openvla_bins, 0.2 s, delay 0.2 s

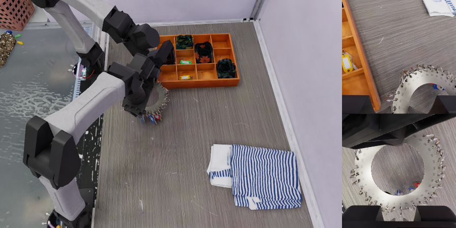R -116 6 818, 8 23 97, 94 31 -15, 13. L -72 -118 887, 50 64 58, -34 76 -55, 27. Camera 832, 0 -45 -89

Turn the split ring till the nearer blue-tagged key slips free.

129 128 130 128 128 128 45 128 128 128 128 128 128 0
